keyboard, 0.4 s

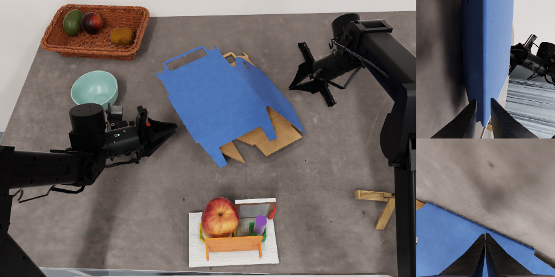R 185 677 540, -59 79 17, 42 48 -77, 0. L -118 622 385, 83 33 45, 29 -94 16, 12. Camera 710, -5 87 50, 100 5 0

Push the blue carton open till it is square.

R> a9 f18 s2 L> d24 f9 w14 l1 x1
